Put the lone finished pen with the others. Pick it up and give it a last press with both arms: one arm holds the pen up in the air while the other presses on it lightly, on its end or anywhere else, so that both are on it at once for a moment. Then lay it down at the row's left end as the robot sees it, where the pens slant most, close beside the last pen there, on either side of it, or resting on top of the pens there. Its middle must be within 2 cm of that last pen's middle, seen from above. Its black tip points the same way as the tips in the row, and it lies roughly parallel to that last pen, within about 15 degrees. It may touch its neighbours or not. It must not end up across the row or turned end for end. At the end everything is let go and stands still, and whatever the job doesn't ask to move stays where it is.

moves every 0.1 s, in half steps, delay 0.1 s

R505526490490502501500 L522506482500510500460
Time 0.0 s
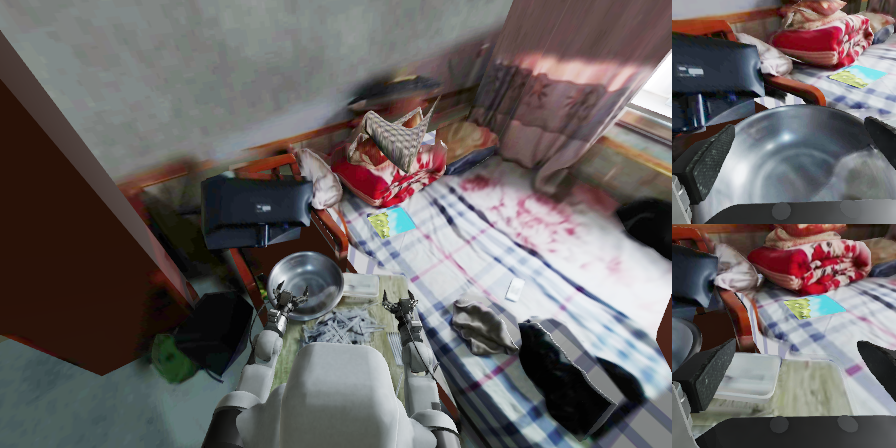C549 R573770397495525597600498505101e576766234 L467769402520525595598501479101e434765242

R512550479478506503500 L543512465500520500460
R514558472474508504500e529492491 L557518454498524501460
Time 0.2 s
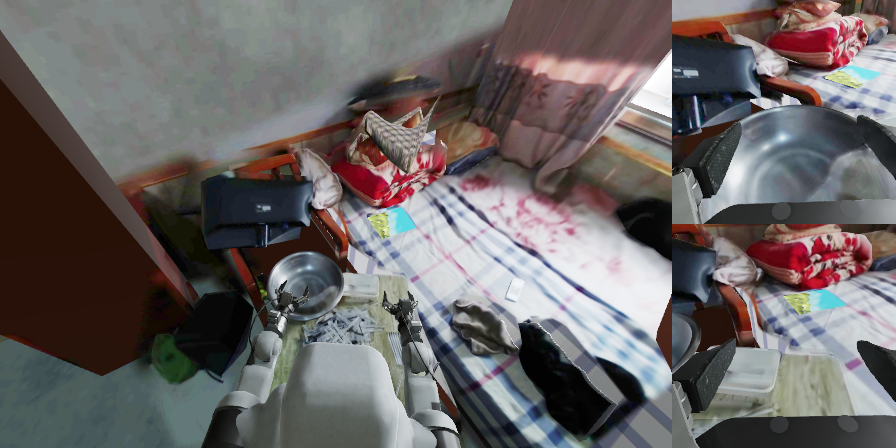C549 R573774396496530595600499504101e576766234 L469769400524525594597501475082e432764241

R512550471477508506500e539488491 L559520454498524501460e443476485
R507550470478504503500 L557518456500524500460e444476491
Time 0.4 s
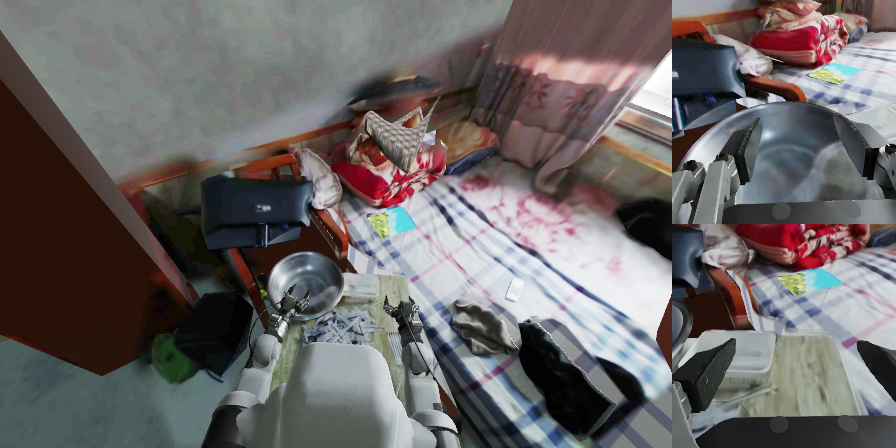C549 R575780393499539592600502501101e578765233 L475771396532525591594501467054e428762239

R504548467478504503460 L555522455500524500460
R507546464478506503460 L559524454498526501468
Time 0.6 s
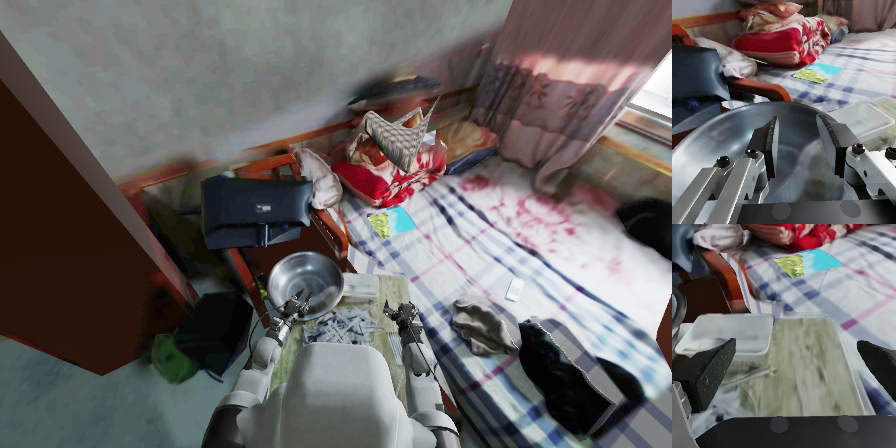C549 R576785390499546589600503499096e580764232 L481772392539524589591501459026e423760238

R509544463478506503468e530490495 L559528454498526501482
R505526477486504502487e547486497 L535516472498516501500
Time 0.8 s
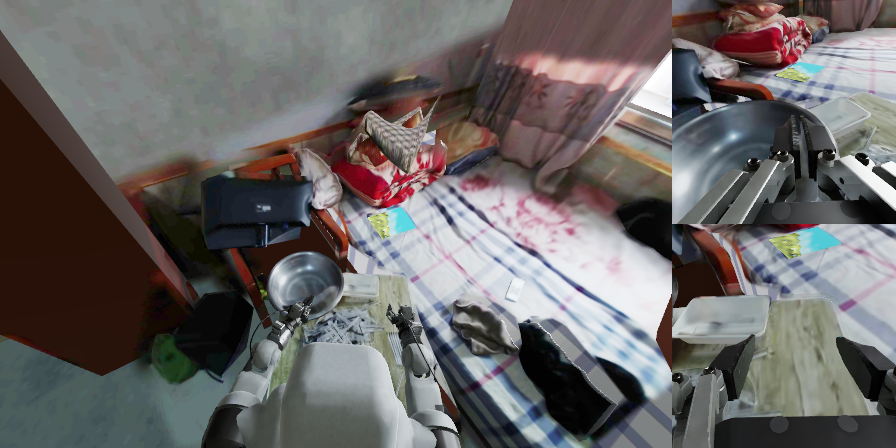C549 R577790386501554584600504496067e580764232 L486774387547525585587501451002e421758238

R502526474485502501500 L537520471498516501500
R498536463480504504500 L549522463500522500500
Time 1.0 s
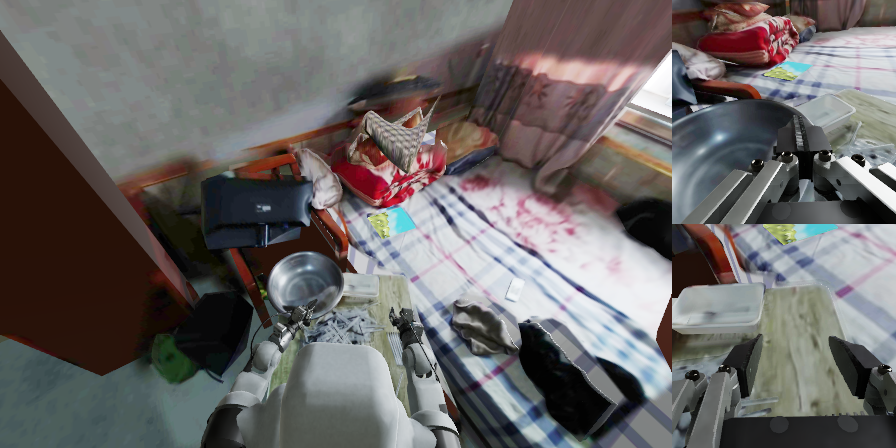C549 R578793384502558582600505494060e586762232 L490776384552525582584501446000e419758238

R502542455478506503500 L560528457498526501500
R501526470485502499500e581464509 L536520474498516501500
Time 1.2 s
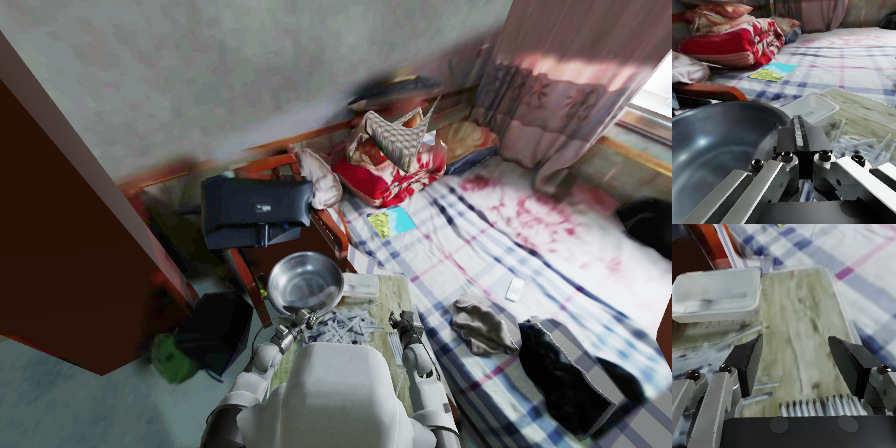C549 R578797380503564577599506491060e592760232 L496778380559525577579501439000e417757238

R496524468485500501500e564468511 L536516476500516500500
R500526460482502502500 L548524467500522500500
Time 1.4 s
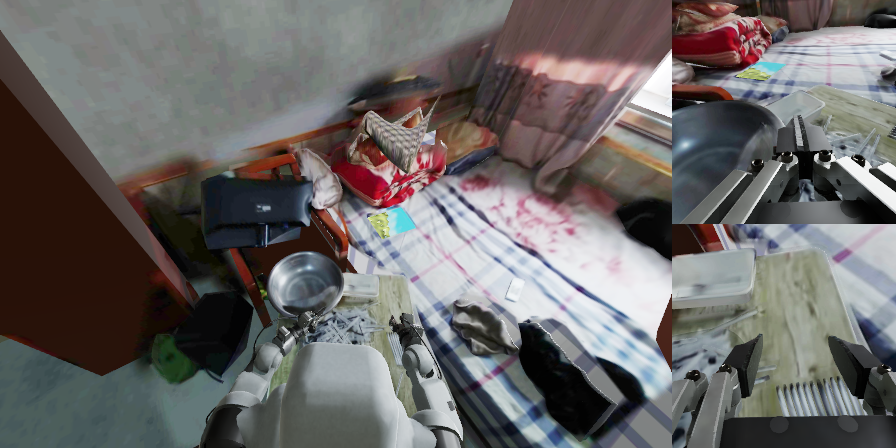C549 R578800377503568573599506490060e600756232 L499779378563525573576500435000e416757239

R499532452478504503500 L558530460500524500500
R498520469486502502500e551470515 L534520476500514500500
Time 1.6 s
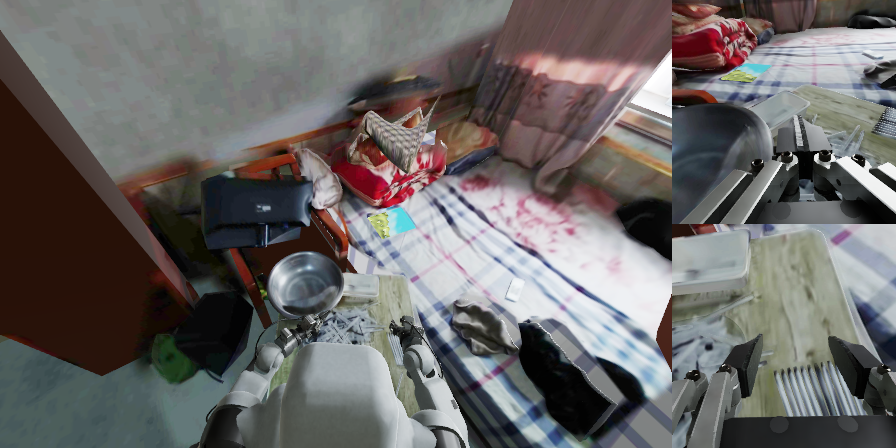C549 R579803372504573568599506488060e605753233 L505782374569525568570501429000e415757241

R498516469485502501500e540476514 L536522476498516501500
R499522458482504502500 L548526467500522500500
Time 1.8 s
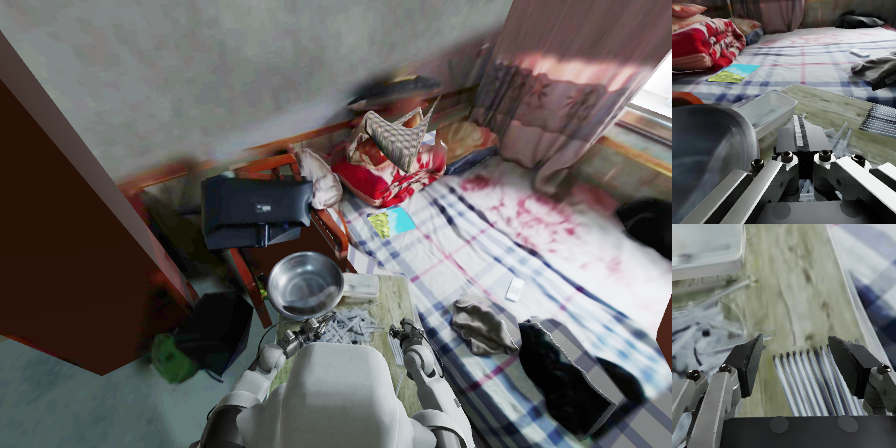C549 R579805369504577563599507486060e609751234 L508784371572525564566500425000e414757242

R494524449478506503500 L559532462500526500500
R498516467485504501500e540472519 L536524476498516501500
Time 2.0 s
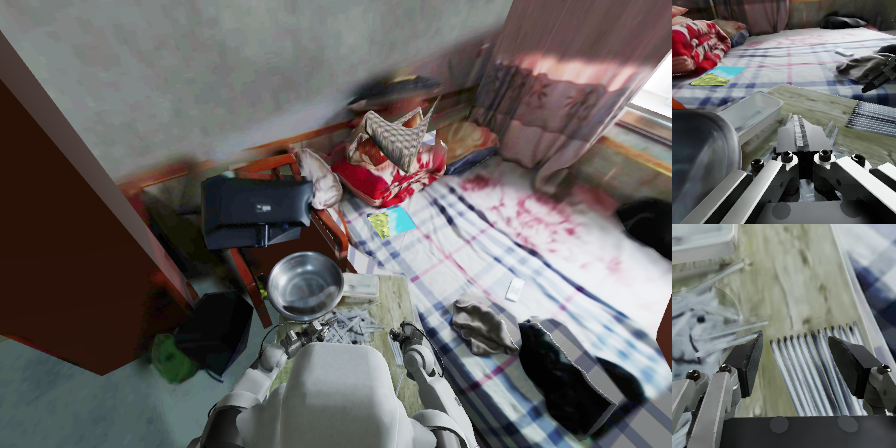C549 R579808364504582557598507483060e612749235 L514786368578525558560500420000e414757245

R496510470488502502500e535474516 L535522478498516501500
R498516454482504502500 L547528470500522500500
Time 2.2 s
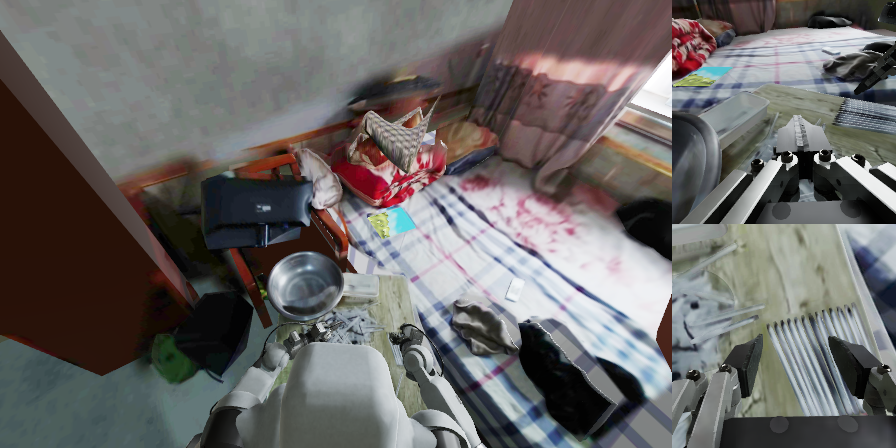C549 R579809360505585553598506481060e615747237 L517788365581525553555500416000e414758247

R497518444478504503500 L558536464501526502500
R496510468486502502500e528478514 L537524479500516500500
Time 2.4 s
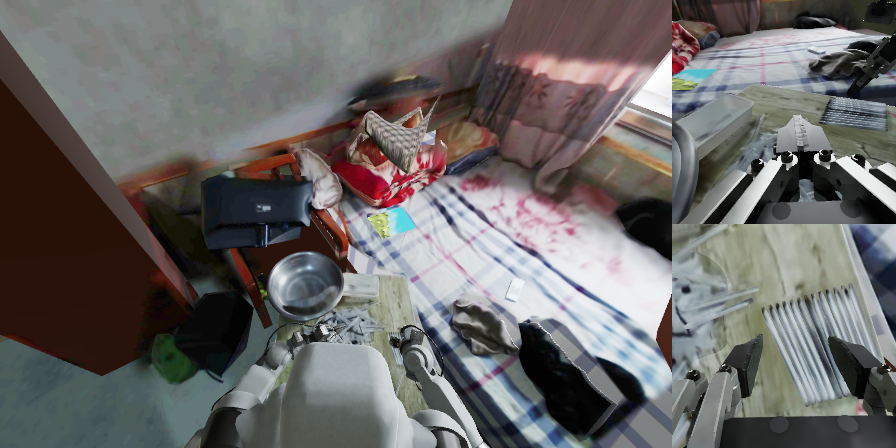C549 R578811355504589546598506479060e617746237 L523791362585525546548500412000e414759250

R501508464485504501500e533472519 L537522479500516500500
R498512448478506503500 L548530472500520500500
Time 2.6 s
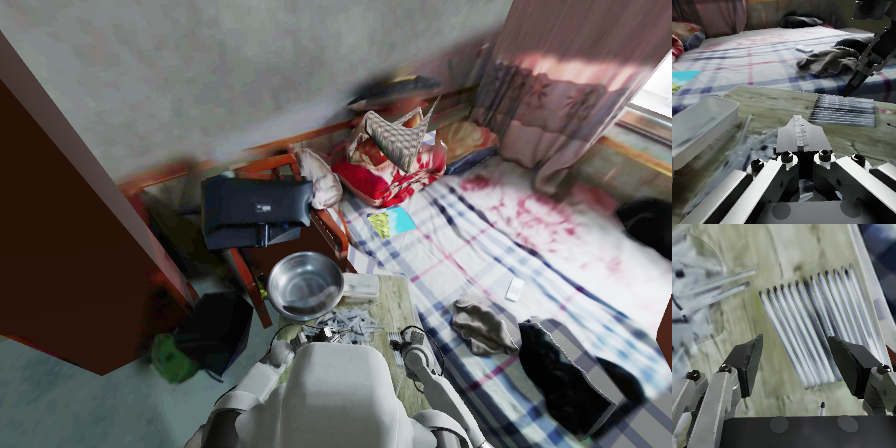C549 R578812351504591541597506478060e619744238 L526794360588525541542500409000e415760253

R492512444478506505500 L555534469498522501500
R494508443478506503500e526476517 L548532474498520501500
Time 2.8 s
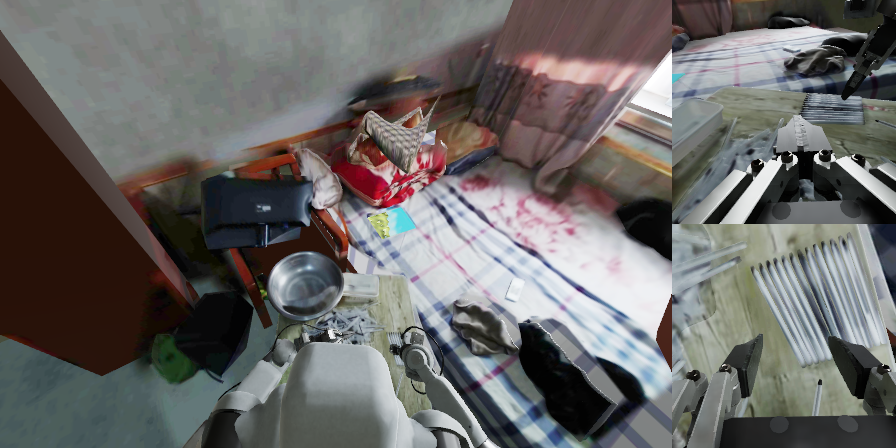C549 R578814345504594533597505475060e621742240 L531796357590525534536500407000e417761256

R492510431474506504500e538466526 L541528478500518500500
R497506446480504502500 L530522484500514500500
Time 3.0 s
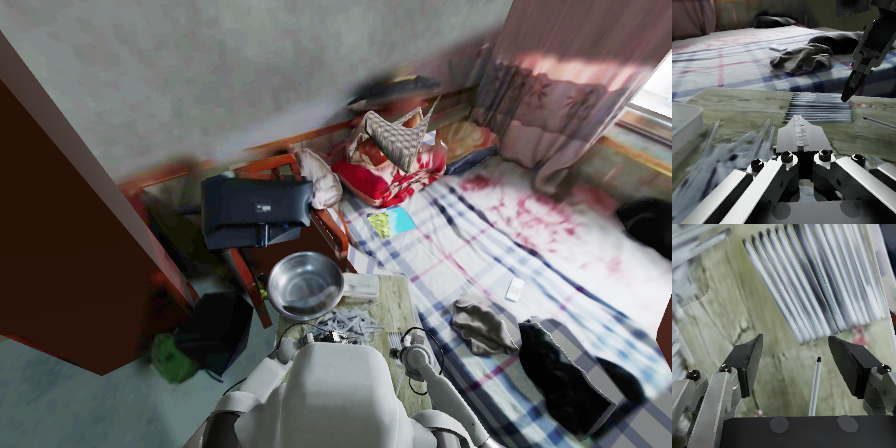C549 R577815339503597525596504472060e623741241 L536799354593526528529500404000e418762260

R493508452480504502500 L517512493500506500500
R491508452480504502500e526474527 L504504499
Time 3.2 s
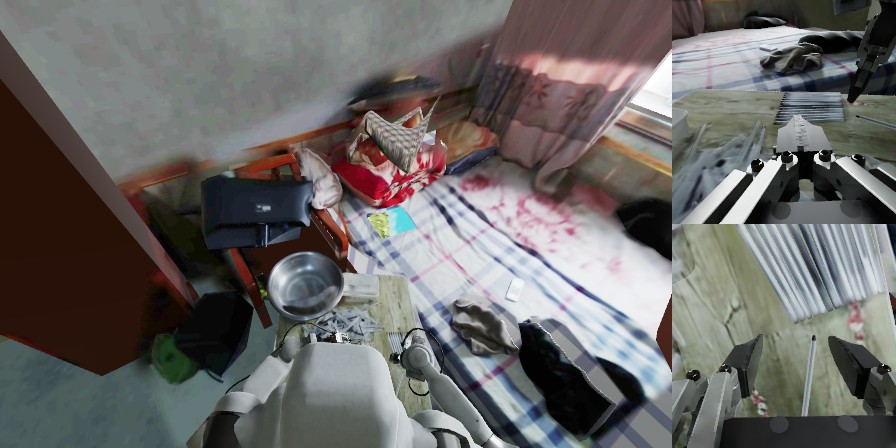C549 R577816333502599517595503470060e625738242 L538801353594526524525500403000e420763262

R493508460484504503500e534464533
R502508468487504500500
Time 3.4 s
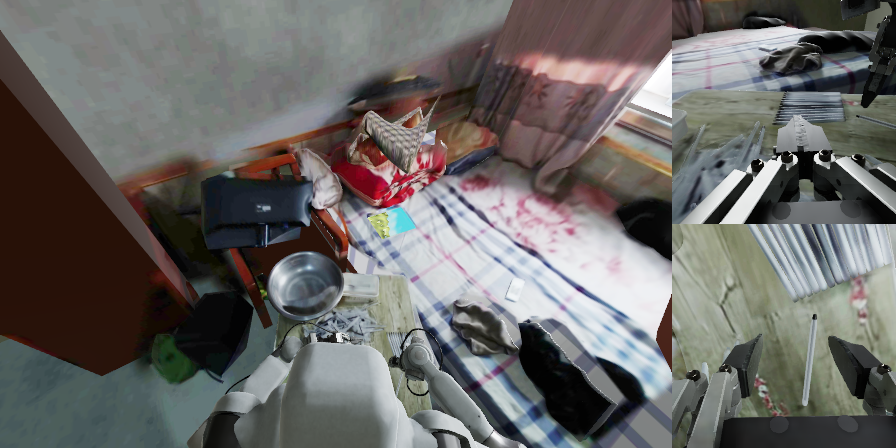C549 R575817328501599510595502468060e627736245 L539801353594526524525500403000e420763262

R498506480492502501500
R498508486494500500500e523474524
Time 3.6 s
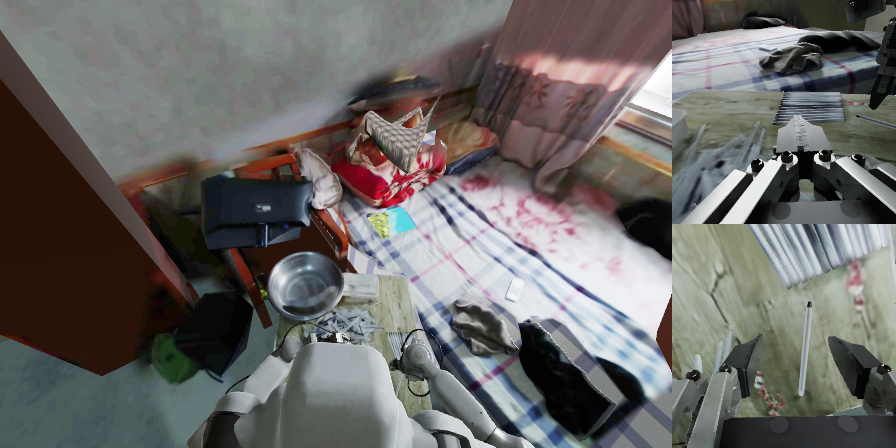C549 R575818325501600506594501467060e630734246 L539801353594525524525500403000e420763262

R496512489e526466529
R503514489496500499500
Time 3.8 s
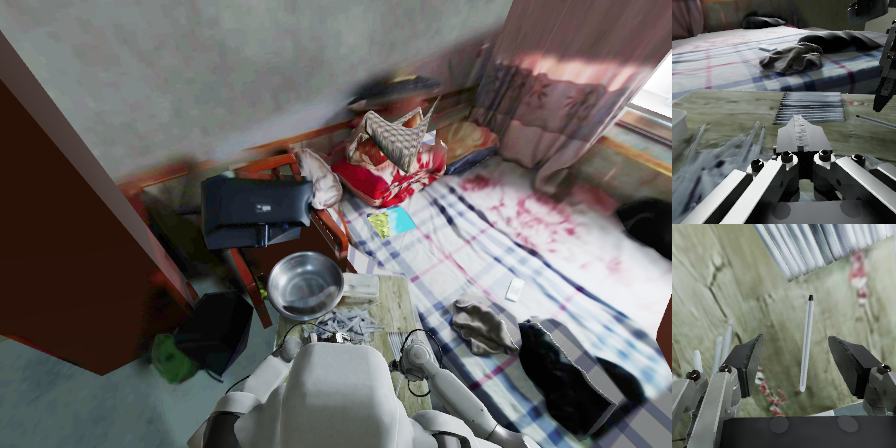C549 R575818324501600504594501467060e631732248 L539801353594525524525500403000e420763262

R498514488
R499512490496502501500e516478518
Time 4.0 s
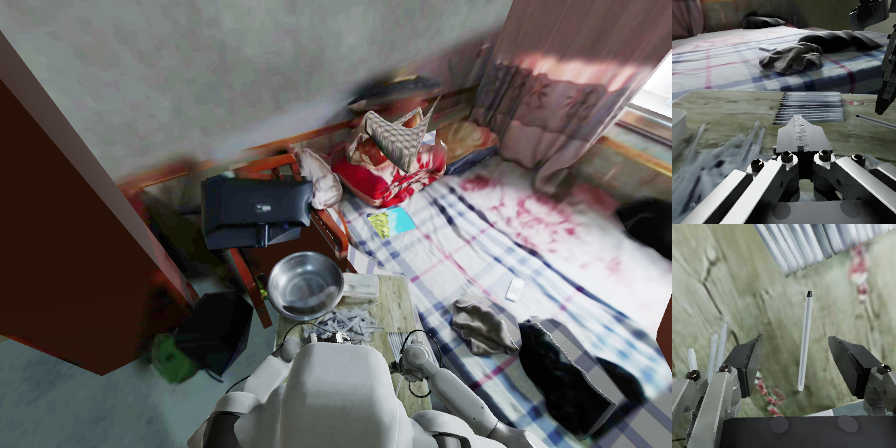C549 R575820323501600503594500467060e633730250 L539801353594525524525500403000e420763262

R498512488e521472525
R503510491497500499500
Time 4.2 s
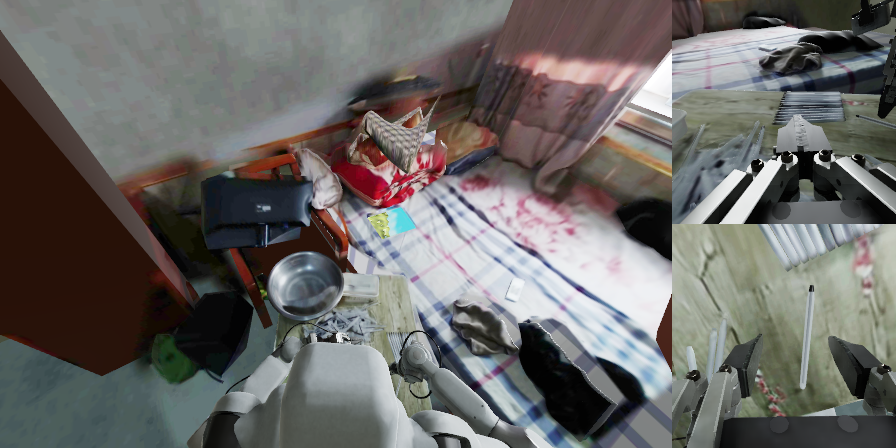C549 R574821322500600502594501466060e634728251 L539801353594526524525500403000e420763262

R499508492
R499504498e506490513
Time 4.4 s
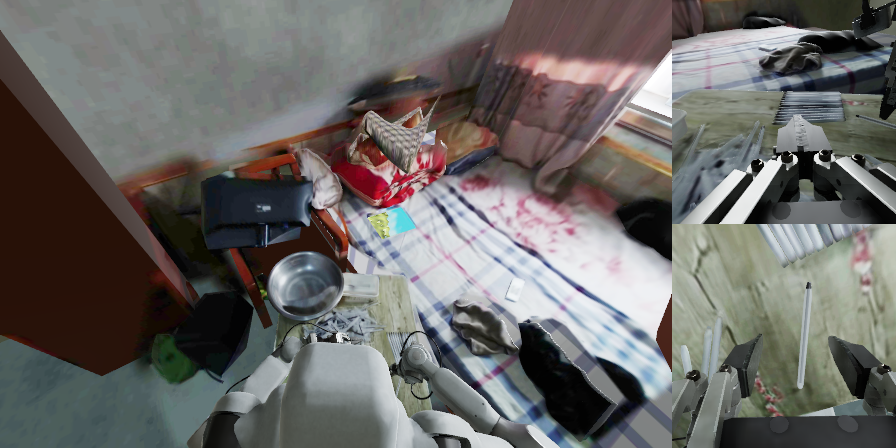C549 R575822321500600501594500466060e635727253 L539801353594526524525500403000e420763262

Re506488513
hold
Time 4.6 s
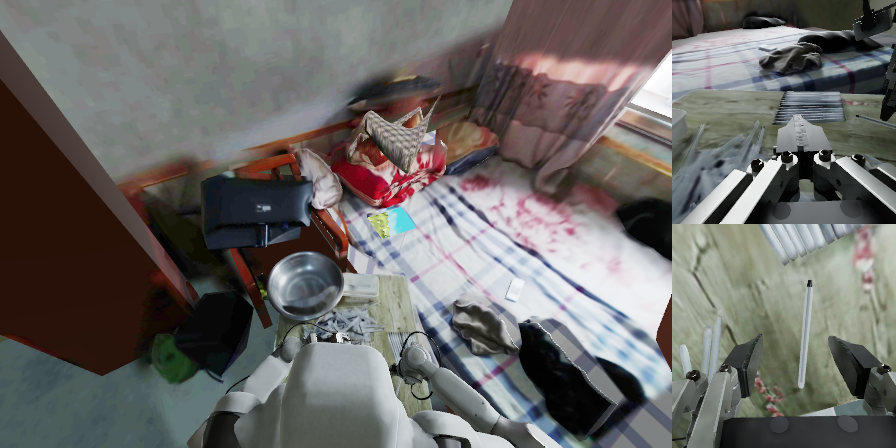C549 R574822321500600501594500466060e635726253 L539801353594526524525500403000e420763262

hold
hold
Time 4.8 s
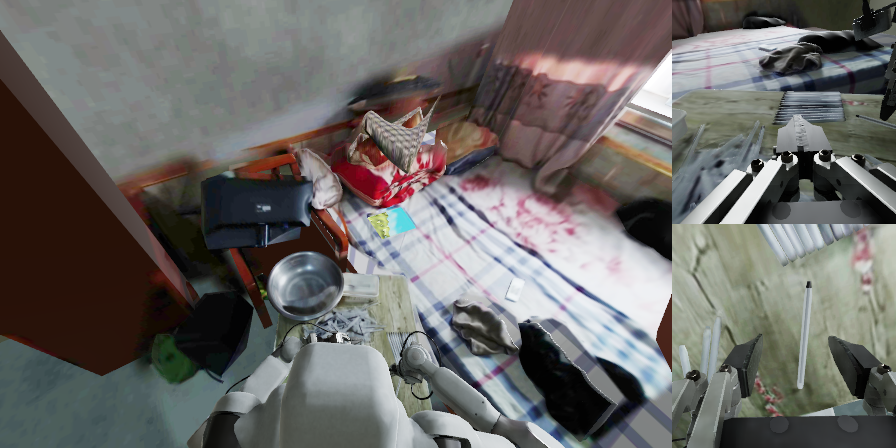C549 R575822321500600501594500466060e636726254 L539801353594526524525500403000e420763262

hold
R503510484500502500462
R508520468500504500462
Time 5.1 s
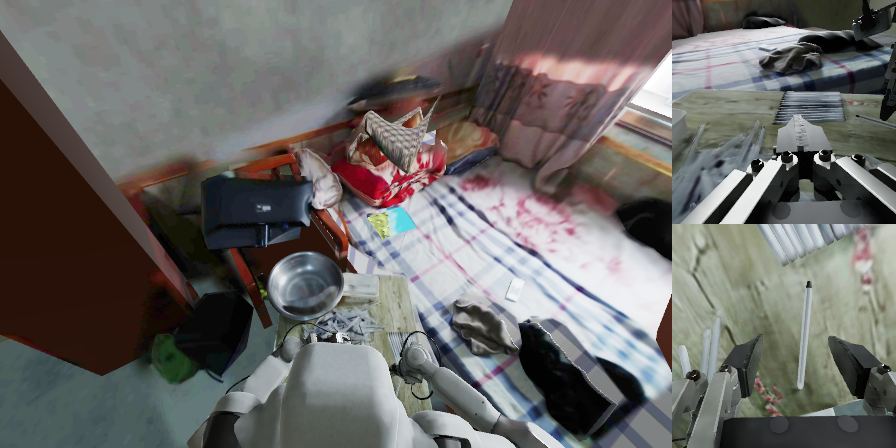C549 R575822321500600501594500465055e636725254 L539801353594526524525500403000e420763262

R508530466498502501472
R505532475498502501490
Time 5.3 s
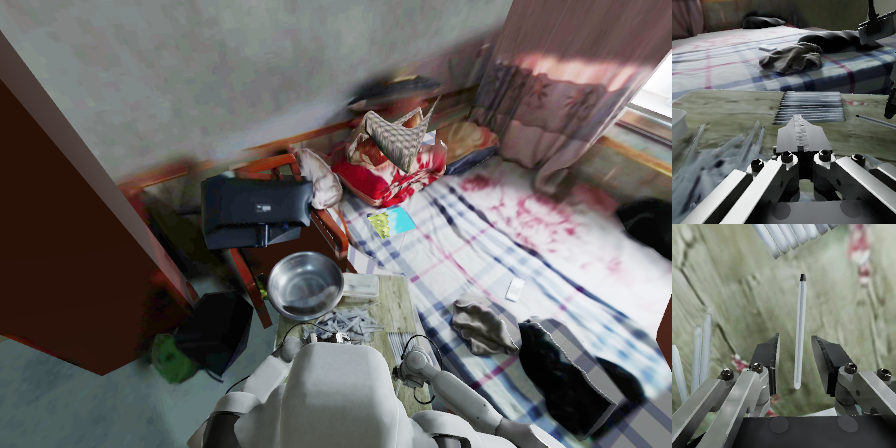C549 R575825318500600501593501464027e636724252 L539801353594526524525500403000e420763262

R504530486e501498504
R501528491e501502508
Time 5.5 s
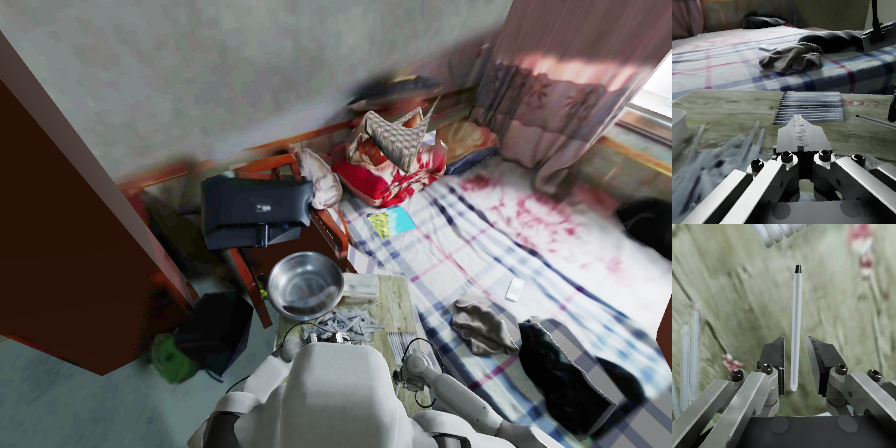C549 R576828316500600501593501463022e637723251 L539801353594526524525500403000e420763262

R503520497
R503516501
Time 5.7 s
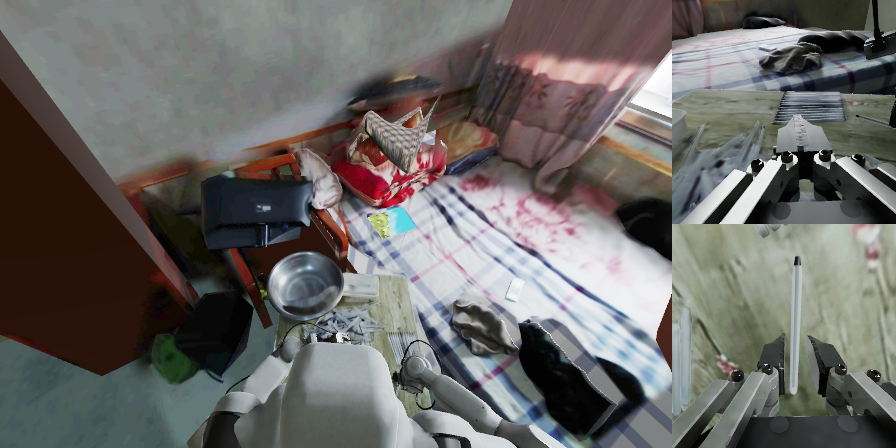C549 R576830315500600501593500463022e637724252 L539801353594526524525500403000e420763262

R498510501500498500478
R500504500500498500478
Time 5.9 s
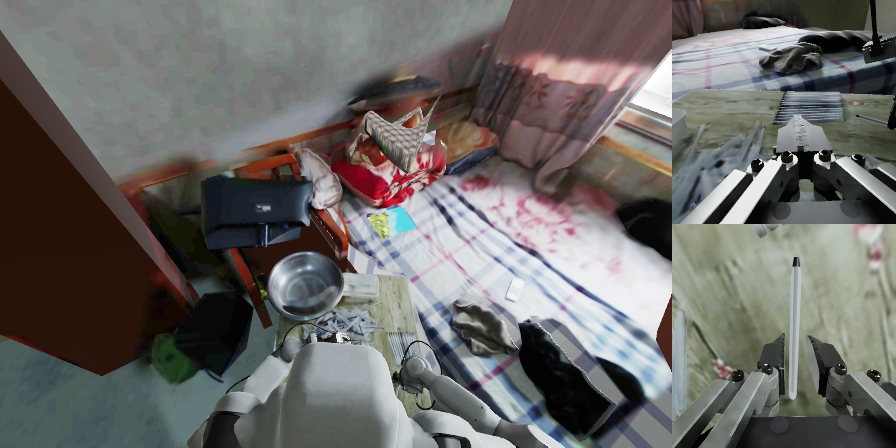C549 R576831315500600501593500463017e636724252 L539801353594526524525500403000e420763262

R498500501500500500487
R500500500500500500493
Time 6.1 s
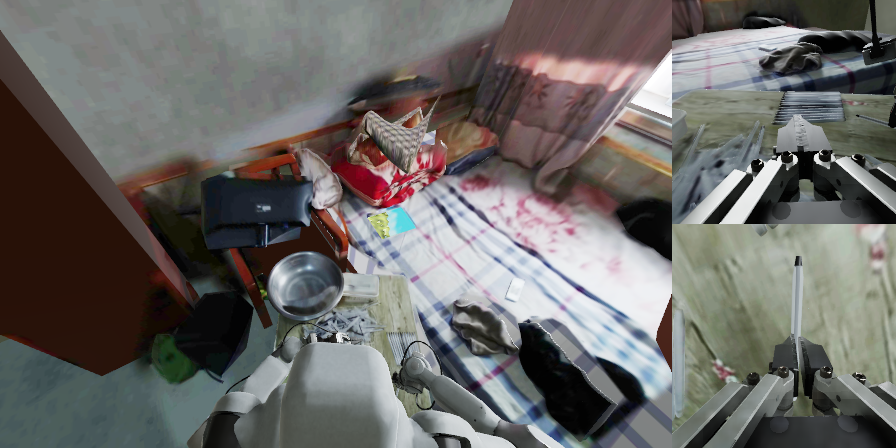C549 R576832315500600501593500464007e636724252 L539801353594526524525500403000e420763262

R500500500500500500493
R500500500500500500493
R499474504500496500493
R499450509500490500493
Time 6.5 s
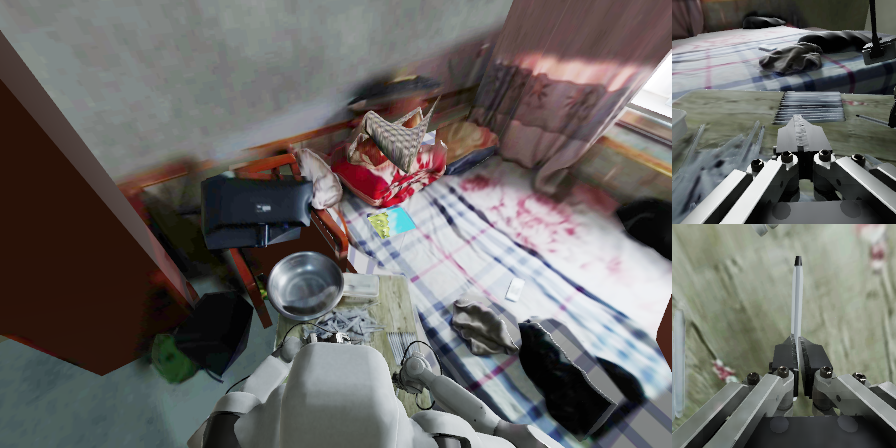C549 R576831315500600500593500464007e636724252 L539801353594526524525500403000e420763262

R494438527502478499493
R491438539502468499493
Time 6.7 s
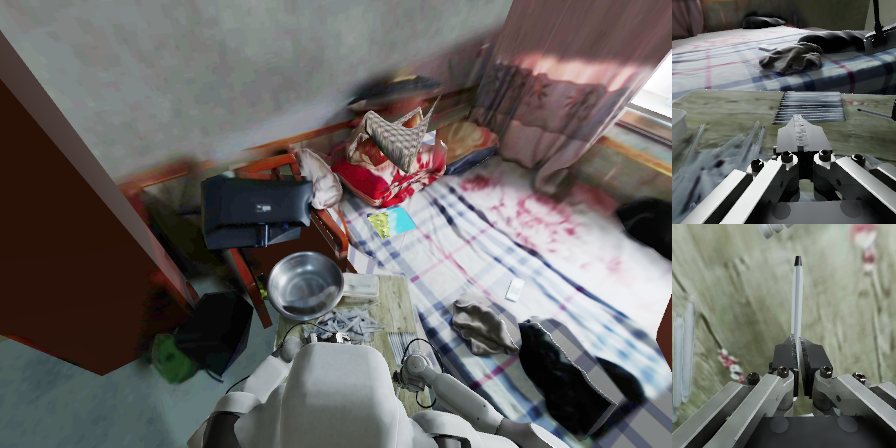C549 R576826316500600500595500469007e637722253 L539801353594526524525500403000e420763262

R489446552502464499493e507486546
R490452560504464499493e505488555
